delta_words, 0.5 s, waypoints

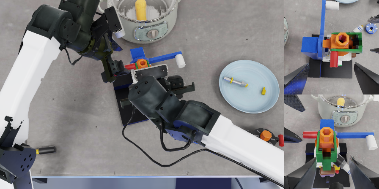R 24 631 318, -14 63 77, 98 -3 21, 47. L -52 622 373, 54 83 15, 30 -2 -95, 67. Camera 878, 0 91 41, 100 0 0

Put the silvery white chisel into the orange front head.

R right 109 down 28 away 35 tipnear 19 cw 30 tipleft 11 close 26 L left 31 up 20 near 5 tipaway 10 ccw 13 tipright 18 open 13
